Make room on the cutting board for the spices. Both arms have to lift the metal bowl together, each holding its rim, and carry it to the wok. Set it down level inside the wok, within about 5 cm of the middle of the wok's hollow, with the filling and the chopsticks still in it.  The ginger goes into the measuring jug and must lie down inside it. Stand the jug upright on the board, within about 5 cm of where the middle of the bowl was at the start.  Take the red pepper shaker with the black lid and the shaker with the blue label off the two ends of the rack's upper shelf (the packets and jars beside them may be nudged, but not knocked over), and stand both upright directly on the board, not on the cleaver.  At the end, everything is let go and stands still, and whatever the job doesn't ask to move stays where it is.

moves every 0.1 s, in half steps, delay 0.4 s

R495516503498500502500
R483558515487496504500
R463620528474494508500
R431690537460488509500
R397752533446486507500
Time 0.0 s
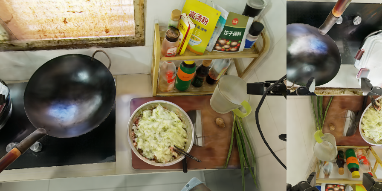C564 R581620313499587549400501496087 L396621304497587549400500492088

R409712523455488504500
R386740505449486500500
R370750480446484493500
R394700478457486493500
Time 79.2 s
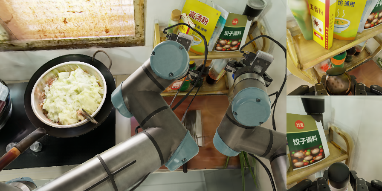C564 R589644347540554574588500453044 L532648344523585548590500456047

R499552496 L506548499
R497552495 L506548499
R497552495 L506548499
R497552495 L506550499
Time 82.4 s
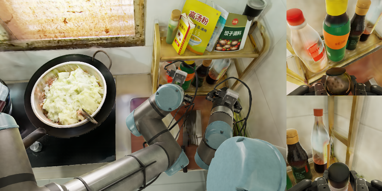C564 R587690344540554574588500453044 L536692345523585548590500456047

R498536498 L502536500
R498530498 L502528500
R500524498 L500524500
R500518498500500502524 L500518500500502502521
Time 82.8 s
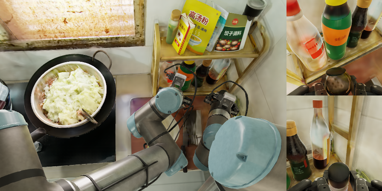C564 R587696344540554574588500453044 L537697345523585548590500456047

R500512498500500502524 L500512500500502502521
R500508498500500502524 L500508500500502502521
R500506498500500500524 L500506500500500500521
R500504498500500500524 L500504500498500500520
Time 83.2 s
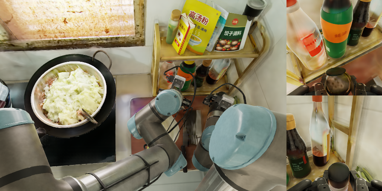C564 R587699344540554574588500453044 L537700345523585548590500456047

R500504500500500500509
hold
hold
hold
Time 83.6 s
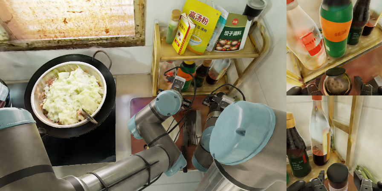C564 R587700344539554574588500453063 L537701345523585548590500456067

hold
hold
hold
hold
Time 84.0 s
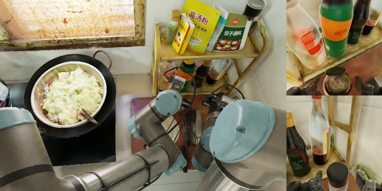C564 R587701343539554574588500453068 L537702345523585547590500456068

R498490498500500500520 L499490496502500500520
R497480493500500500520 L497480493502500500520
R496468489500500500520 L496470489502500500520
R492460486500500500520 L494460485500500500520
R491458484500500500513 L492456485500500500508
R492462485 L492460485
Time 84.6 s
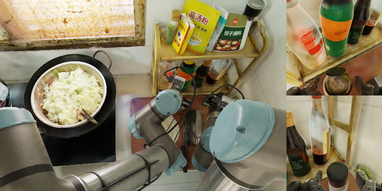C564 R587701343539554574588500453068 L537702345523585547590500456068

R492460485 L492458485
R492460485 L492458485
R491458484 L493456483
R491456482 L491454482
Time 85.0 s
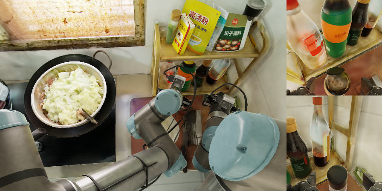C564 R586696342539554574588500453088 L536698344523585547590500456088

R491454482 L491454482
R492464485 L492462485
R494474489 L496474489
R497484493 L497484493
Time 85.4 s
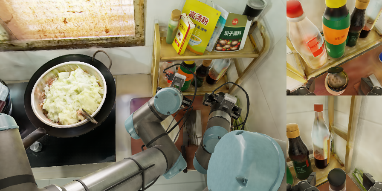C564 R585691341539554574588500453088 L535693343523585547590500456088

R499492496 L499490496
R499496496 L499494496
L498496498
hold
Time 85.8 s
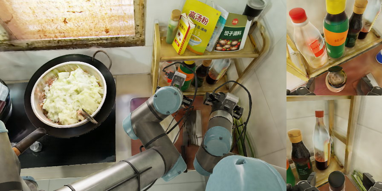C564 R584687339539554574588500453088 L535688341523585547590500456088

hold
hold
hold
hold
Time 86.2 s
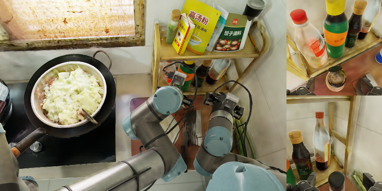C564 R584686339539554574588500453088 L534687341523585547590500456088

hold
hold
hold
hold
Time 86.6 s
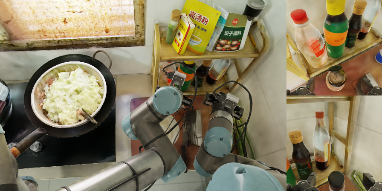C564 R584686338539554574588500453088 L534687340523585547590500456088

hold
hold
hold
hold
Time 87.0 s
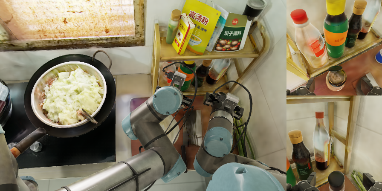C564 R584686338539554574588500453088 L534687340523585547590500456088

hold
hold
hold
hold
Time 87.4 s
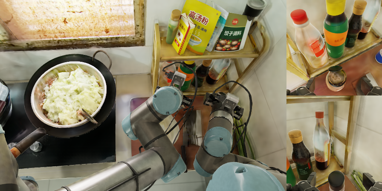C564 R584686338539554574588500453088 L534687340523585547590500456088

done
